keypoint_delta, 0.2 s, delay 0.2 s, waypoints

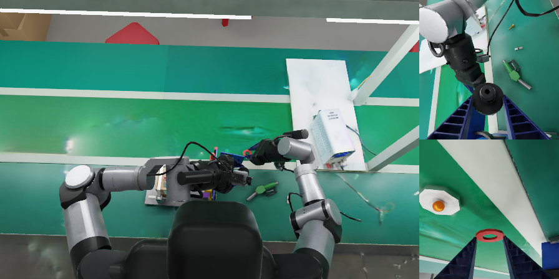R 184 1189 472, -42 87 26, -52 0 -86, 38. L 122 956 307, 74 63 24, -9 44 -89, 41. Camera 1227, 1 91 41, 100 -1 0

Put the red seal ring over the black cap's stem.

R533465498479499469518499533 L499501500506479537498515463
